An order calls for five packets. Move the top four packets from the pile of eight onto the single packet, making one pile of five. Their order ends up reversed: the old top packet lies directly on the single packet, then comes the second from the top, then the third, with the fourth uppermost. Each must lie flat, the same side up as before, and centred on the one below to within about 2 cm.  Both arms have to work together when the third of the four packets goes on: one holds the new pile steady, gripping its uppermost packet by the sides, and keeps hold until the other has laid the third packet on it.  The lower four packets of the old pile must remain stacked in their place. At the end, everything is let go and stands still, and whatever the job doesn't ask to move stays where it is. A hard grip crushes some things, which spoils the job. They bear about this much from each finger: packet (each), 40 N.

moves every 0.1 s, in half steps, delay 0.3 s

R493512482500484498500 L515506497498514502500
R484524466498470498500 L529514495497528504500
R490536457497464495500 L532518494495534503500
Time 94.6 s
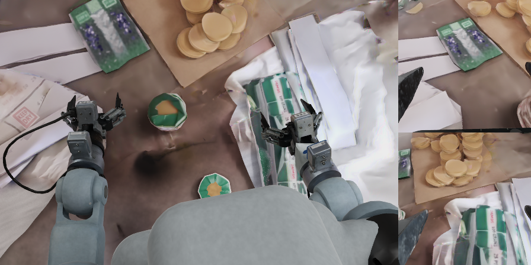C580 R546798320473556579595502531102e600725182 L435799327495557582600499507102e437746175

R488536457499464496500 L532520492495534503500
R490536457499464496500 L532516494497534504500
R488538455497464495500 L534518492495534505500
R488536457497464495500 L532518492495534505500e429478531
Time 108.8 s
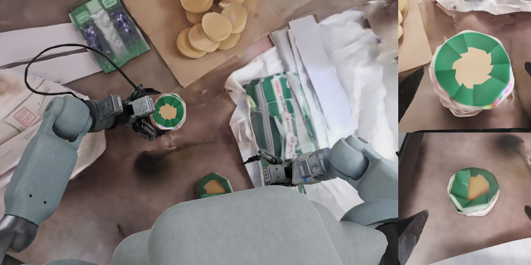C580 R526831272425564484480500598102e627729227 L478826321568571520528500404101e404743223

L500504502
hold
hold
hold
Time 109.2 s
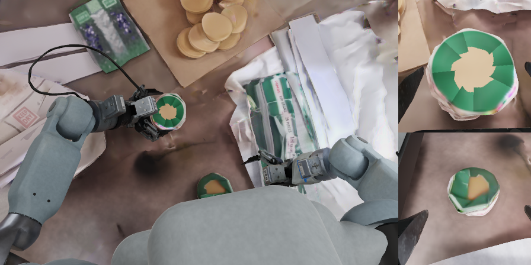C580 R526831272425564484480500598102e627729227 L479828321568571520528500404101e405744224

L500500502500500500493
L500500502500500500493
L500500500500500500486
L500500498500500500486
L500500498500500500486
L500500500500500500486
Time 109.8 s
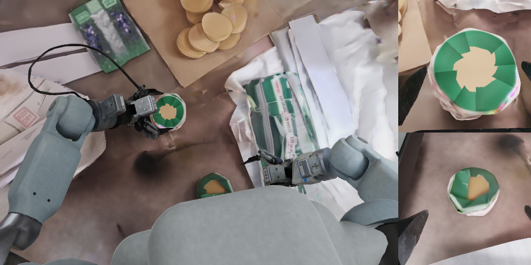C580 R526831272425564484480500598102e627729227 L479828321568571520528500404094e405744224

L500500500500500500493
L500500500500500500493
L503476494500500500493
L507452487
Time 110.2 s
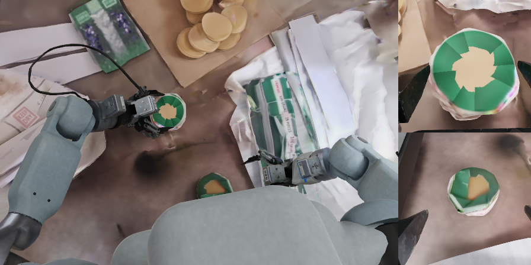C580 R526831272425564484480500598102e627729227 L479828321568571520528500404090e405744224

L505460493
L504482499
hold
hold
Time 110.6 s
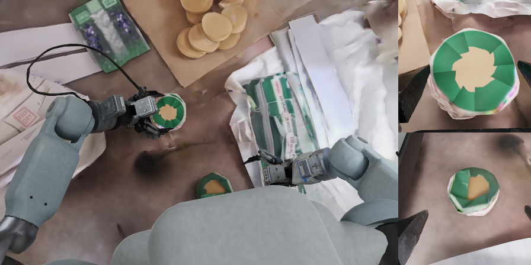C580 R526831272425564484480500598102e627729227 L479824320567571520529500404090e403743223

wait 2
L515498474
L532498449
L532498451
L534502451
L532510449
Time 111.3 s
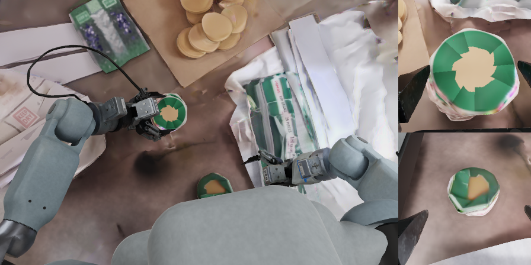C580 R526831272425564484480500598102e627729227 L481822317567571521529500404090e402742220

L543514433
L529510453
L529510455
L532516451
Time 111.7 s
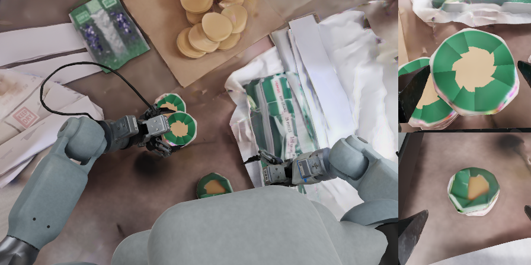C580 R526831272425564484480500598102e627729227 L487823309568571521529501404090e402742214

L543522433
L531514453
L530514457
L533520453
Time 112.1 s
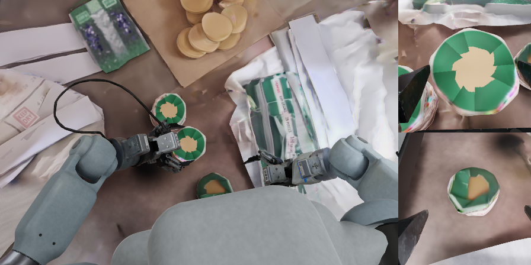C580 R526831272425564484480500598102e627729227 L493826298567571521529501404090e403741207

L545528435
L533516455
L530520459
L530526457
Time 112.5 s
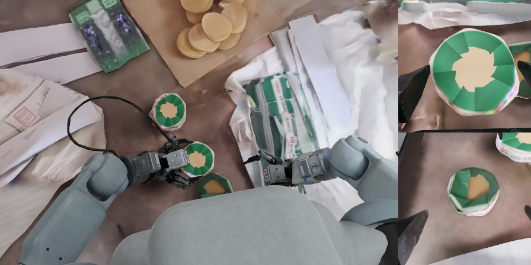C580 R526831272425564484480500598102e627729227 L499830288567571521529501404090e405741202

L537532444
L528526456
L522522471
L517522477
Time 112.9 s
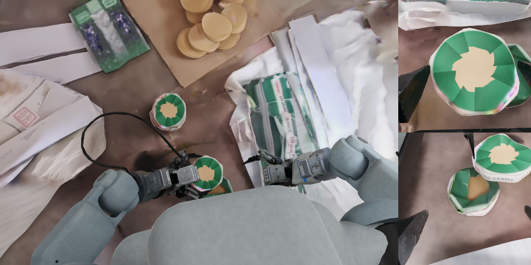C580 R526831272425564484480500598102e627729227 L505835280567571521529501404090e407742197

L514522478
L512520482
L511516486
L508510489
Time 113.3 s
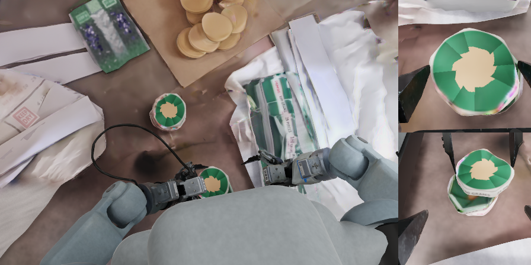C580 R526831272425564484480500598102e627729227 L508839274568571520528500404090e409743195

L507508493
L507512497
L507514495
L505514495
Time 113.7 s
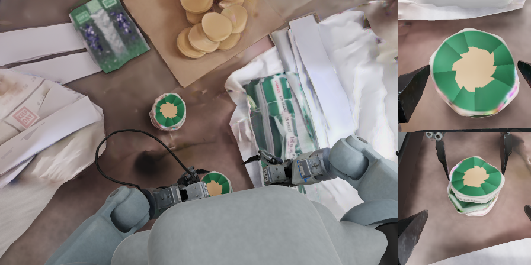C580 R526831272425564484480500598102e627729227 L510842271568571520528500404090e411743194

L504510499
L504504499
hold
hold
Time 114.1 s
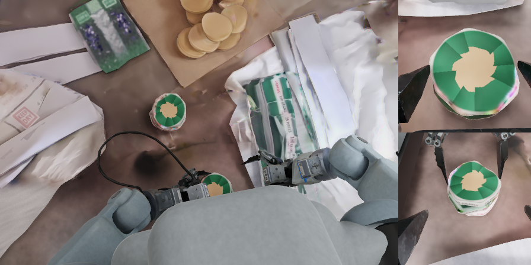C580 R526831272425564484480500598102e627729227 L510844271568571520528500404090e412744194

hold
hold
hold
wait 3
L500500502500500500514
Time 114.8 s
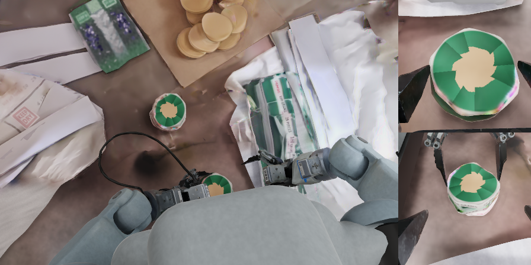C580 R526831272425564484480500598102e627729227 L511845270568571520528500404090e412744194

L500500502500500500512
L500500500500500500510
hold
hold
hold
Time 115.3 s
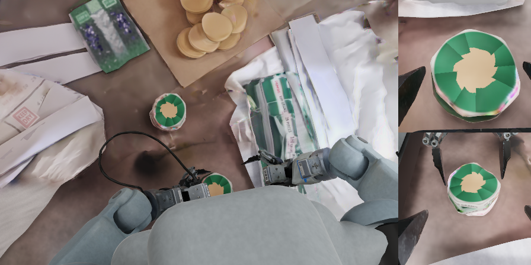C580 R526831272425564484480500598102e627729227 L511845271568571520528500404099e412744194

hold
L489478504
L478456510
L465446532
L463450546
L465460546
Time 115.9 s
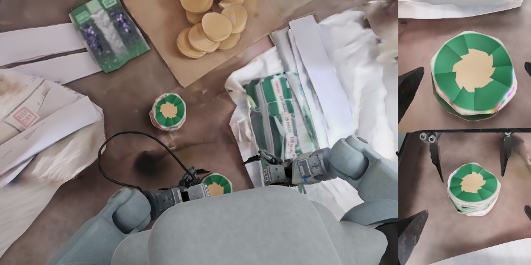C580 R526831272425564484480500598102e627729227 L510842271568571520528500404101e411743194

R496504499 L464468552
R490506498 L461472556
R488506498 L458474559
R488508500 L458478561
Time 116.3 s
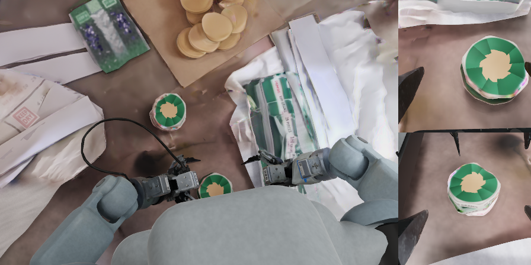C580 R526831272425564484480500598102e627729227 L503834278568570520528500404101e406740196

R488510500 L458482563
R486510499 L458486563
R484512499 L456488563
R480514498 L457490565
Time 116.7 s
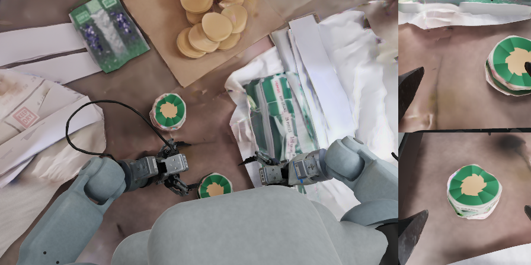C580 R524833271425564484480500598102e626731227 L497829288569570519528500404101e403740201

R480512498 L459490566
R480512496 L461492566
R482512499 L462494562
R482512497 L462496562
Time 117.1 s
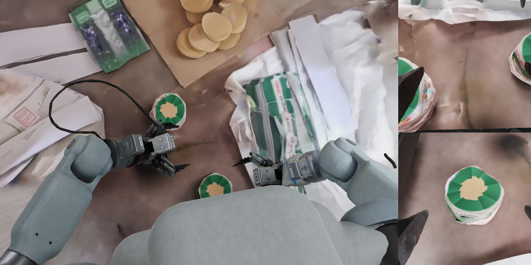C580 R520835271425564484480500598102e623734227 L489826300568571520528500404101e402741208

R490508500 L474498540
R494506501 L480500533
R496506501 L482502529
R494506499 L482502531
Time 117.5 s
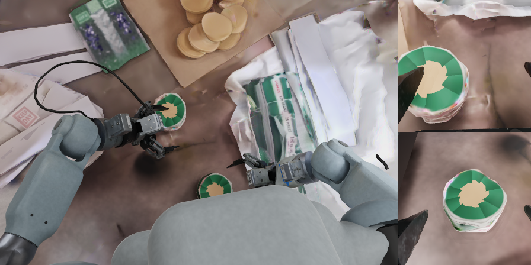C580 R517837270425564484480500598102e621736227 L482825311568571520528500404101e402742216

R494504499 L485502524
R496504501 L488500520
R496502501 L490500519
R498504502 L491500517
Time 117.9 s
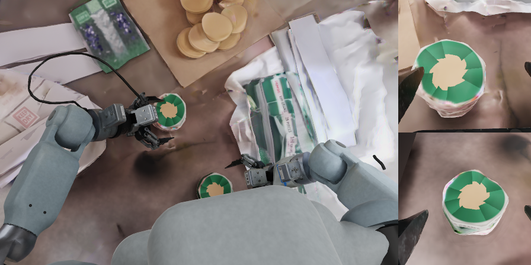C580 R516838270425564484480500598102e620737227 L479826316568571520528500404101e403742219

R496502499 L491500515
R496502499 L491500515
L493500513
L497500507
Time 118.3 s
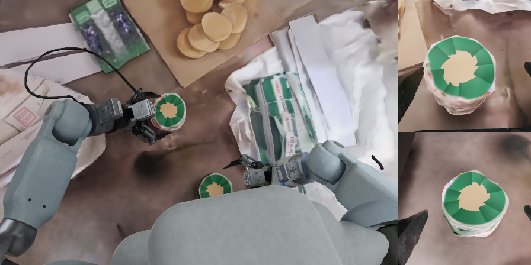C580 R515838270425564484480500598102e620737227 L477826319568571520528500404101e403742222

hold
hold
hold
R490514500 L502504511
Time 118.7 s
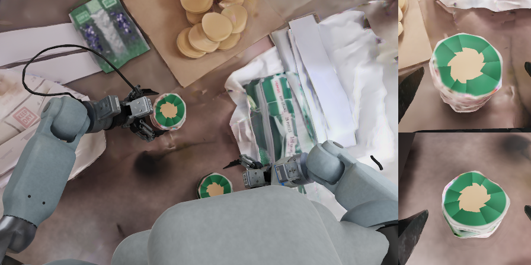C580 R515838270425564484480500598102e619738227 L476826320568571520528500404101e403743223

R482524499 L503510515
R483522495 L503512515
R491518496 L505516507
R492514499 L506516503
R492512499 L506518501
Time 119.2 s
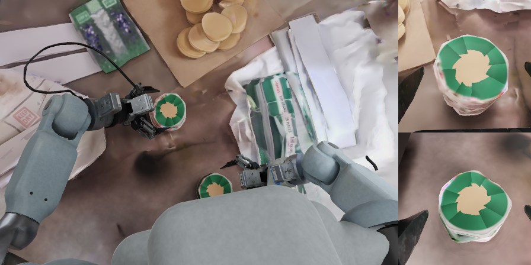C580 R512841270425564484480500598102e617740227 L477827322568570520528500404101e404743225

R492512499 L504516503
R492512499 L504516503
R492510499 L504516501
R494508499 L504512501
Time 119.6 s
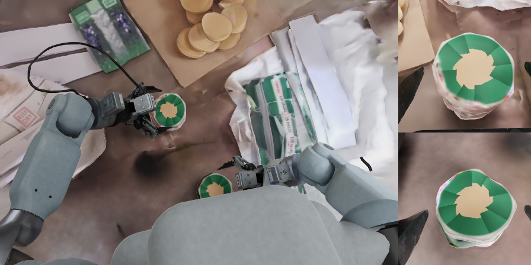C580 R511844269425564484480500598102e615741227 L478830323568571520528500404101e406745226

R498504500 L502506500
hold
hold
hold
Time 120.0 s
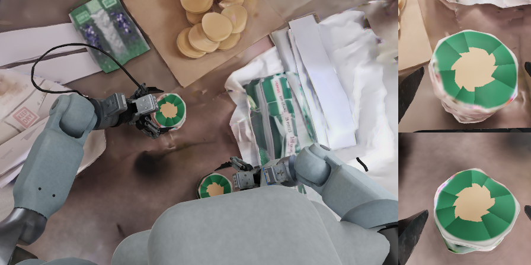C580 R509846269425564484480500598102e614743227 L479832323568571520528500404101e407745227

R500500500500500500493 L500500500500500500493
R500500500500500500493 L500500500500500500493
R500500500500500500486 L500500500500500500486
R500500500500500500486 L500500500500500500486
R500500500500500500486 L500500500500500500486
R502500500500500500486 L500500500500500500486
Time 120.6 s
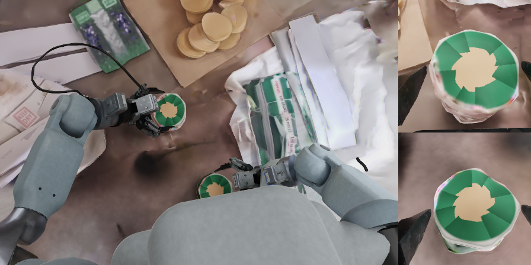C580 R509846269425564484480500598095e613743227 L479832323568571520528500404094e407745227

R500500500500500500493 L500500500500500500493
R500500500500500500493 L500500500500500500493
R500500500500502500493 L500490498500500500493
L503484496
